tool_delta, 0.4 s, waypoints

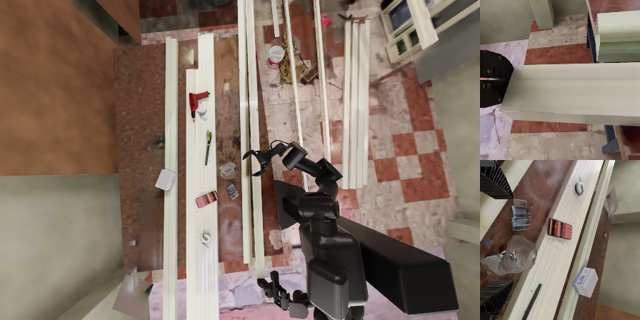R 41 967 32, -71 57 -41, -51 -1 86, 105. L 136 1204 -783, -53 84 -9, 85 53 2, 0. Camera 1231, 0 100 8, 100 0 0

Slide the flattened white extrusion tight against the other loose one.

L565500494500506500500
